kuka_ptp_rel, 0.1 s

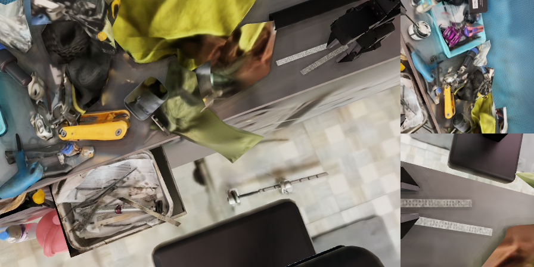R joints -27 -55 32 -84 11 -1 86, 430 -345 18, -8 34 -94, 98 21 0, 29. L joints 28 23 68 -155 0 75 -85, 255 437 250, 76 -29 -58, -37 -93 -2, 107. Camera 229 47 899, 15 -5 -99, -34 -94 0

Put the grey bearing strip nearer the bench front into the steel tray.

R: PTP_REL {A1 -0.83, A2 -0.53, A3 1.46, A4 0.21, A5 -0.93, A6 0.02, A7 -0.87}
R: GRIP(27.8)
